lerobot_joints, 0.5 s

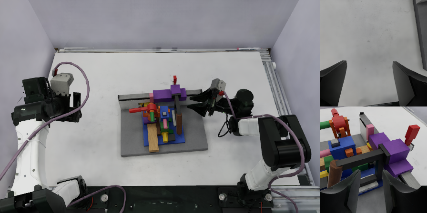R joints 6 95 32 63 -67 -1, 332 -117 161, 31 95 1, 95 -31 2, 35. L joints 13 63 62 -52 14 18, 266 339 201, 63 -10 -77, -16 -99 0, 74. Camera -168 9 954, 52 0 -86, -1 -100 0
{"right_j1.pos": 6.3, "right_j2.pos": 94.8, "right_j3.pos": 31.8, "right_j4.pos": 63.1, "right_j5.pos": -66.5, "right_j6.pos": -1.0, "right_grip.pos": 39, "left_j1.pos": 13.2, "left_j2.pos": 63.0, "left_j3.pos": 62.0, "left_j4.pos": -51.5, "left_j5.pos": 14.4, "left_j6.pos": 18.4, "left_grip.pos": 83}

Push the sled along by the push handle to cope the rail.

{"right_j1.pos": 6.8, "right_j2.pos": 93.2, "right_j3.pos": 29.7, "right_j4.pos": 62.4, "right_j5.pos": -67.6, "right_j6.pos": -21.0, "right_grip.pos": 40, "left_j1.pos": 13.2, "left_j2.pos": 63.0, "left_j3.pos": 62.0, "left_j4.pos": -51.5, "left_j5.pos": 14.4, "left_j6.pos": 18.4, "left_grip.pos": 83}
